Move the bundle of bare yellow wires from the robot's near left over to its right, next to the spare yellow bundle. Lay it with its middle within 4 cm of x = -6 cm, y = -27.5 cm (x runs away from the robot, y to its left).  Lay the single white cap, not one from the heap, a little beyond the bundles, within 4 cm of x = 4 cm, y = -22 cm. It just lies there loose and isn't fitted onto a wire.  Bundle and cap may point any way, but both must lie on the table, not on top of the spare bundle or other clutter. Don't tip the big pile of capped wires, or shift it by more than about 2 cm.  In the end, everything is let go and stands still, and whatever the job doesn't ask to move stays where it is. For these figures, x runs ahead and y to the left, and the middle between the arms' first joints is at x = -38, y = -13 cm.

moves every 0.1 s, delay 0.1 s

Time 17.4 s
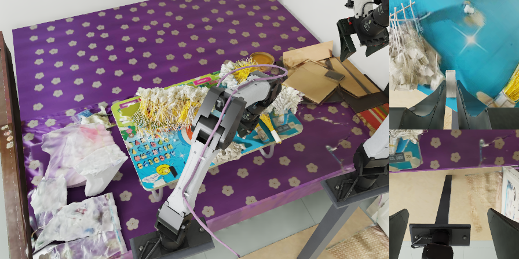C551 R620670458484590541595502531087 L538735432464591520550501587010

L498478545501548503500
L496483546501550504490
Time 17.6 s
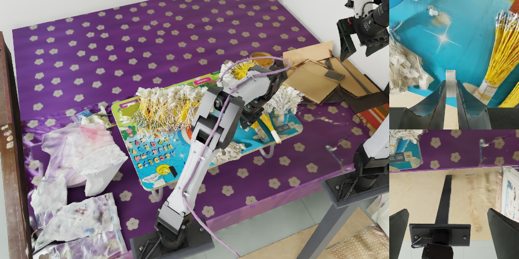C551 R620670458484590541595502531087 L542729440471591531570497571010

L496491543499552505490
L498494540498554505504
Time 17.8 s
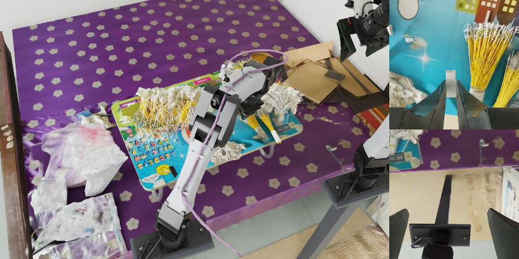C551 R620670458484590541595502531087 L542727448479589540585497553010

L501497541499555504500
L502499543500555502500
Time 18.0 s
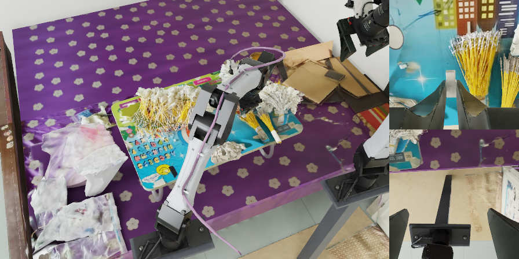C551 R620670458484590541595502531087 L542728454488589543596499529010

L503504541501551501500
L504509539501546500500
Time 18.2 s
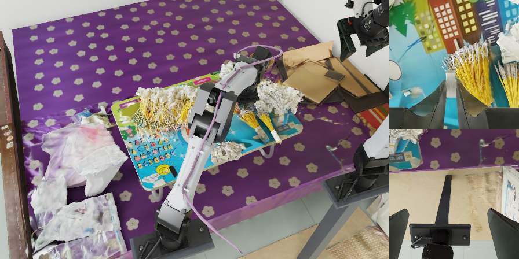C551 R620670458484590541595502531087 L542730461498590545600500504010

L504514533501537500500
L504516529502529499500
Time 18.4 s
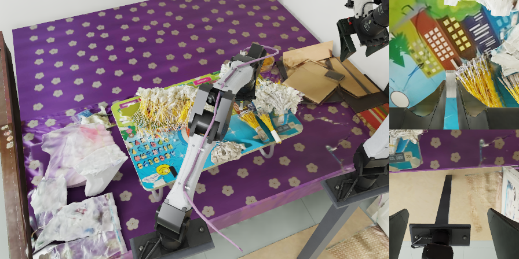C551 R620670458484590541595502531087 L543733466507590543598501482010

L503513521502519498500
L501508518502511497490
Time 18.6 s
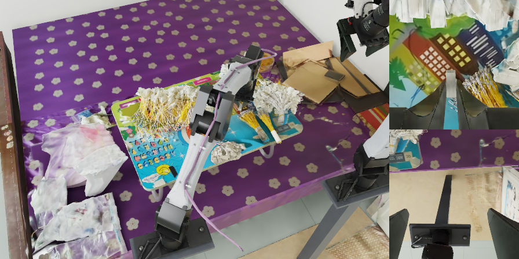C551 R620670458484590541595502531087 L543738470511591541595502469010

L500500515503506496490
L499496513503503496504
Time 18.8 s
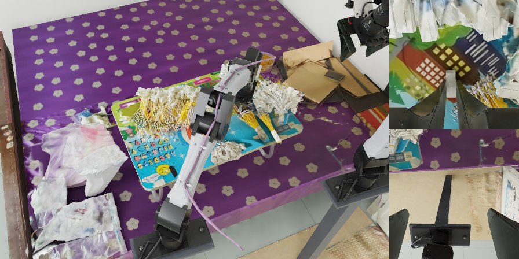C551 R620670458484590541595502531087 L544741471513591540593502464010

L498497510502501497500
L497497508501500497500
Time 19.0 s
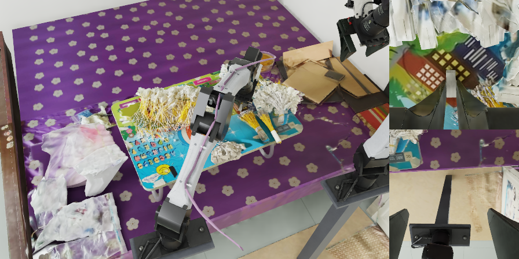C551 R620670458484590541595502531087 L545741472515590541593502462010

L497497508501500497500
L497497508501500497500
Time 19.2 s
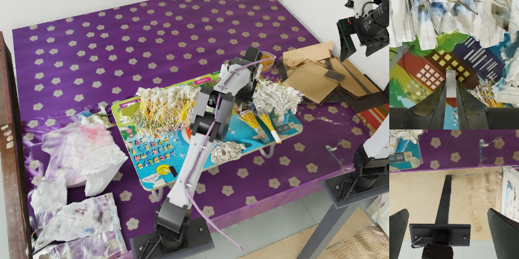C551 R620670458484590541595502531087 L545741472515590541592502462010

L497497508501500497500
L496497507501499497500
L496497506
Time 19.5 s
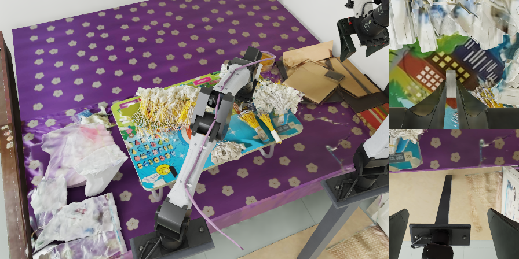C551 R620670458484590541595502531087 L545741473516590541592501462010

L497497504
L500497502
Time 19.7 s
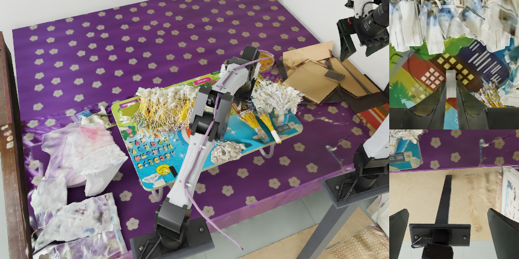C551 R620670458484590541595502531087 L544741473516590542593501462010

L502497501
L502497501
